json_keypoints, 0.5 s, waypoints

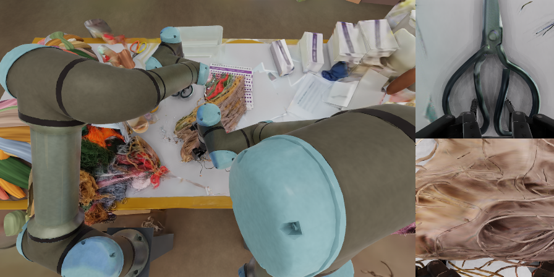R 385 3 12, 0 0 -100, 58 -82 0, 87. L 724 146 26, 0 0 -100, -14 -99 0, 36. Camera 78 7 813, 42 0 -91, 0 -100 0
{"right": {"points": [385.8, 3.0, 131.8, 354.4, 46.5, 11.8, 416.5, -41.1, 11.8]}, "left": {"points": [723.6, 145.9, 145.9, 719.8, 117.8, 25.9, 727.6, 173.5, 25.9]}}

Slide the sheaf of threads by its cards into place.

{"right": {"points": [387.2, 8.5, 131.4, 356.6, 52.6, 11.4, 417.2, -36.1, 11.4]}, "left": {"points": [722.8, 146.4, 141.1, 721.1, 133.7, 21.1, 724.6, 158.9, 21.0]}}
